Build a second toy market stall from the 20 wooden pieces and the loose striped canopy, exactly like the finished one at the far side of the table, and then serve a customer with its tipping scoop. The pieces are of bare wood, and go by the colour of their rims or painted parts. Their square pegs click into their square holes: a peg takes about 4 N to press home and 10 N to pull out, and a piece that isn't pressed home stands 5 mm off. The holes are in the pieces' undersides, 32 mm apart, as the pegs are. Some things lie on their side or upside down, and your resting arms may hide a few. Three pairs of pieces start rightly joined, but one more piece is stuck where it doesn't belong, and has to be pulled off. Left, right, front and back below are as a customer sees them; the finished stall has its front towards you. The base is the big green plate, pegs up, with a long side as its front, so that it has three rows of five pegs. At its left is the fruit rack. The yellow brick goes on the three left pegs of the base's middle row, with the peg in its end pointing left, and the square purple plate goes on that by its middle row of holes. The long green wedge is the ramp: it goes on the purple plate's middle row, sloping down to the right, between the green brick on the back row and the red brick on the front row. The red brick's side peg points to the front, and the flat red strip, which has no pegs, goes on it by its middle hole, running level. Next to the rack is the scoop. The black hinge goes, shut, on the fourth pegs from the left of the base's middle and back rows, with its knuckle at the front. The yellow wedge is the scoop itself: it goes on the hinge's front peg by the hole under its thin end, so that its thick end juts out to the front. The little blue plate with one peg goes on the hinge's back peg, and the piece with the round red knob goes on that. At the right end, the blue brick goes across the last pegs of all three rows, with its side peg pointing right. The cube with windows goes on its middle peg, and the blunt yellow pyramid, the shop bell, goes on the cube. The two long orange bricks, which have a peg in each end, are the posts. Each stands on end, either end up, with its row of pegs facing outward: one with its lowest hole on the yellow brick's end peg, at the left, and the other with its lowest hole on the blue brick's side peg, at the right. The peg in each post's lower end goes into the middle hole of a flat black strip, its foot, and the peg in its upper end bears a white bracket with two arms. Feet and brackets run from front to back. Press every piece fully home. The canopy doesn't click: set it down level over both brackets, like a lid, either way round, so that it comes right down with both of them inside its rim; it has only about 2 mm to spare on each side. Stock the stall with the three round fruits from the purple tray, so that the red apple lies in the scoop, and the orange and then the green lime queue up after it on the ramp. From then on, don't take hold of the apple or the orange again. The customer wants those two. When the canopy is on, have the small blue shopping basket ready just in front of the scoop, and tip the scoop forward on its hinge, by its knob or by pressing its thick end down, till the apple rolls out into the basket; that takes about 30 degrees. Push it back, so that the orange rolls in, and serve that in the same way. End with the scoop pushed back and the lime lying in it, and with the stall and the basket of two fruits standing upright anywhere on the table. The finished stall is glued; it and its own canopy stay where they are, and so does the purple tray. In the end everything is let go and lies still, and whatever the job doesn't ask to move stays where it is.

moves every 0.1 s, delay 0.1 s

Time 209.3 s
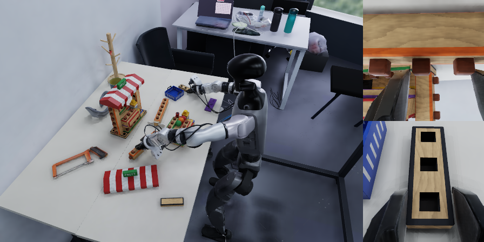C544 R508741569433550555563500577031e578704523 L447732447443571541441499419045e510676412

L511454526513512501490
L521445540519520500490
L528440548522525500490
L535439549524529501490
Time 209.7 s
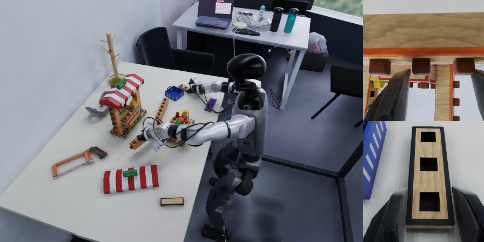C544 R508741569433550555563500577031e578704523 L452718454450565557430508429045e511669408

L539440550525531502490
L545442549526534503490
L550443547526536503490
L554449540526538504490
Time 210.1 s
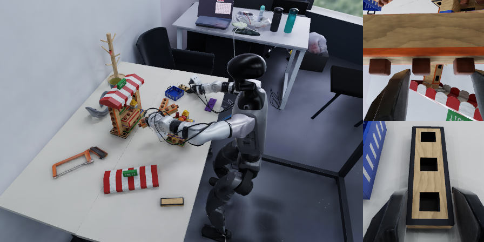C544 R508741569433550555563500577031e578704523 L465701470477547585410523463045e513666406

L556453535525538505490
L557461528524539505490
L557467522522538505490
L547474514518532505490
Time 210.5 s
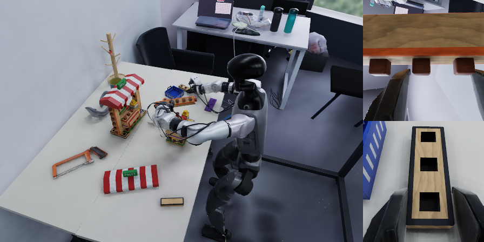C544 R508741569433550555563500577031e578704523 L484690481519524595404525513045e512667408

L537478508515525505490
L520484503511514504490
L509487501507506502490
R501490499 L502489501505502501490
